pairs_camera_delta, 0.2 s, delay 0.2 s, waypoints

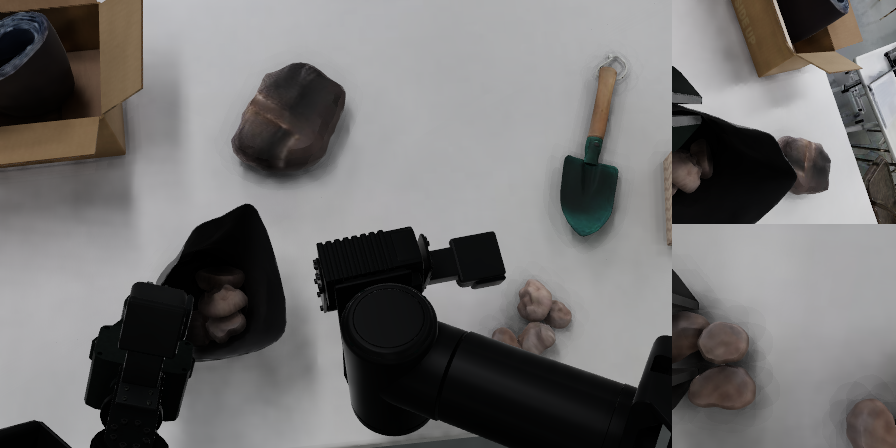R 33 103 1037, 0 32 95, 21 93 -31, 44. L -169 74 900, -4 -52 85, 96 22 17, 9. Camera 1031, 0 -31 -95

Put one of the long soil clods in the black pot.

R: position x=+0 y=+0 z=+0 rotation rx=-0.1 ry=-0.3 rz=-0.5 grip=-44 | L: position x=+0 y=+0 z=+0 rotation rx=-0.1 ry=+0.1 rz=+0.0 grip=-9
